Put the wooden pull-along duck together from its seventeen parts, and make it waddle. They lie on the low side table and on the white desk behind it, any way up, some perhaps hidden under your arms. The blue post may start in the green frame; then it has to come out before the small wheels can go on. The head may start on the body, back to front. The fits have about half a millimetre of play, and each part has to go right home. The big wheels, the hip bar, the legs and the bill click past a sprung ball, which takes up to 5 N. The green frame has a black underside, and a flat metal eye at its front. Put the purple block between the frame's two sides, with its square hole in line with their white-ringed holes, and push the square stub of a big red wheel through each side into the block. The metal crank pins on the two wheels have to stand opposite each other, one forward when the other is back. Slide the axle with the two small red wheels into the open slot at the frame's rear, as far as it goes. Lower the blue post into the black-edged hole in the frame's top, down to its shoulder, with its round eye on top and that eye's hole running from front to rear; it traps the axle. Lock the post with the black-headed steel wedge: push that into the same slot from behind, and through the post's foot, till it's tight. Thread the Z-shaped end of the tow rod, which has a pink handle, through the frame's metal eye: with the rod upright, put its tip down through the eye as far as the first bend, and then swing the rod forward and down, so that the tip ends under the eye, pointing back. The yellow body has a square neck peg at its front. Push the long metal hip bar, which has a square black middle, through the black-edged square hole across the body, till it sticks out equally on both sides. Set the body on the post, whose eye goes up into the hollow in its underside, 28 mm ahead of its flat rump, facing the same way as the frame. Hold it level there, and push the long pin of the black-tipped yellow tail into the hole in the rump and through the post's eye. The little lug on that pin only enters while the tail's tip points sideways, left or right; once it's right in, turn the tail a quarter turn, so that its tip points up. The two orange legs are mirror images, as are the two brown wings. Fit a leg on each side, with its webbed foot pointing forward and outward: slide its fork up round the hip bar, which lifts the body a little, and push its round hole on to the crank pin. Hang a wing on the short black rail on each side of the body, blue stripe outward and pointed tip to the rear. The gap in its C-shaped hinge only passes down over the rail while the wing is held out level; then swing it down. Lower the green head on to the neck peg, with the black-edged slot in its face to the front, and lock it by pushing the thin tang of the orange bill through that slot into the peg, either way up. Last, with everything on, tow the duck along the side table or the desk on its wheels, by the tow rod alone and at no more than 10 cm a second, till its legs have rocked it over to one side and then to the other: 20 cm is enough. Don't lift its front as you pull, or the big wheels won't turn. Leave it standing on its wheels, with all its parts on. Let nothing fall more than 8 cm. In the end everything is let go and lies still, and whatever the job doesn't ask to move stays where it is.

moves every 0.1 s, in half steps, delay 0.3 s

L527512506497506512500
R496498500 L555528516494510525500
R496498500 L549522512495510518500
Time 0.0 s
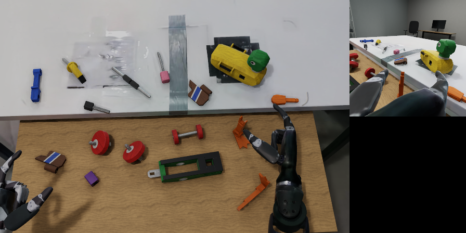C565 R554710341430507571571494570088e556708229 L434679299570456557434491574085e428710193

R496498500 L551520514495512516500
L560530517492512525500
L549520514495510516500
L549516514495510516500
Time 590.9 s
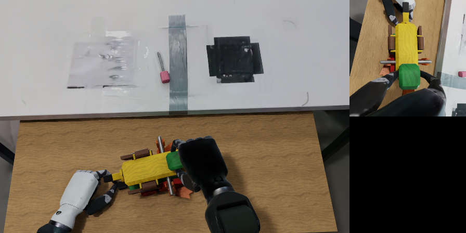C565 R503698312461589522479468593037e541707233 L465735310587539529492453588000e398700225

L504498502
L506498502
L508498503
L506498504
L506498502
L504498502
L504498502
L504498502
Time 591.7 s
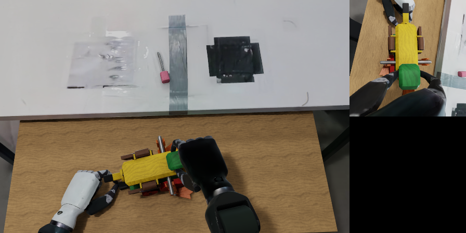C565 R503698312461589522479468592037e541707233 L466735310587540529492453588000e399701225

L504496502
L504498502
L502498502
L502496502
L502496502
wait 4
L504498502
L506498502
L506498502
L508498501
L508498499
L506498500
L506498498
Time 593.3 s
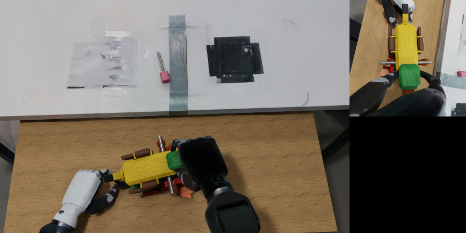C565 R503698312460589522479468592037e541707233 L467735310587540530491453588000e399701226

L506498498
L506498498
L506498498
L506498498
L504498498
L504498498
L504498498
L504498498
L504498498
L504498498
L504498498
L504498498
L485494493
L467490488500500500500
L453490488
L439496491
R504500502500502500526 L431506495496494506500
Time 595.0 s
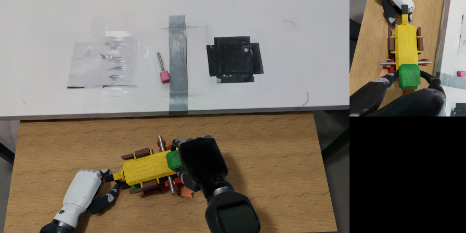C565 R503698313460589522479468592037e541707233 L467734310587539529492453588000e399701225

R508500503500502498526 L426510498497494510500
R508500501500502498521 L437500519500502520514
R506498502500502500505 L447488538502510530506
R506498502 L456474558507514536540
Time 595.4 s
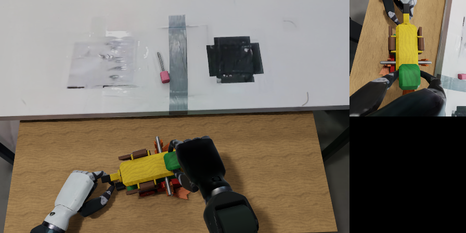C565 R502698312460589521478468592043e541707233 L463730307589536526494452587000e394697225

R504500502 L461464569509514537539
R514482501499498508500 L468466575509514537523
R524464500497494514500 L476468578511512537506
R537454505499496516500 L489470585511512537500
